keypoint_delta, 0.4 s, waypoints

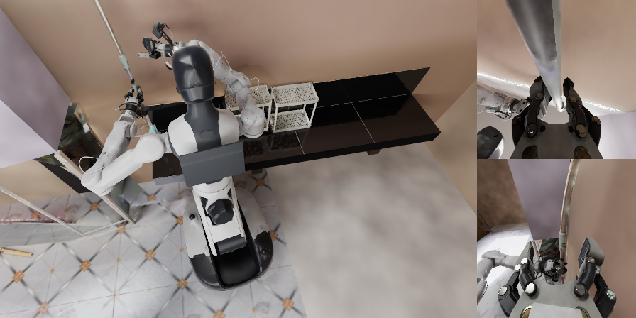R -456 712 1063, -99 -13 -4, -4 3 100, 91. L -572 969 1088, 13 -26 96, -99 -9 11, 21. Camera 1480, -1 84 54, 100 1 0

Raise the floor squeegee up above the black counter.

R500500500500500504500500496 L501499499521500497480496501
